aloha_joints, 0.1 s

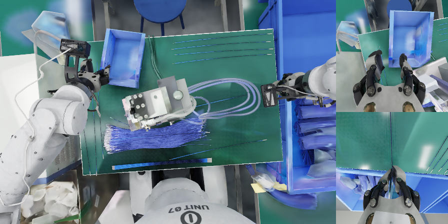R joints -129 54 87 -101 -39 -31 -5, 361 -359 46, 0 17 -99, 99 10 2, 1. L joints 59 -37 -53 -116 33 31 -55, 470 234 101, 62 -16 -77, -19 -98 5, 44. Camera 310 25 750, 0 0 -100, -8 -100 0
[1.038, -0.640, -0.926, -2.017, 0.579, 0.534, -0.952, 0.36, -2.252, 0.938, 1.521, -1.759, -0.686, -0.540, -0.090, 0.01]

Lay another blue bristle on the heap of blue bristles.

[1.038, -0.640, -0.926, -2.017, 0.579, 0.534, -0.952, 0.37, -2.168, 0.902, 1.452, -1.883, -0.691, -0.483, -0.049, 0.00]
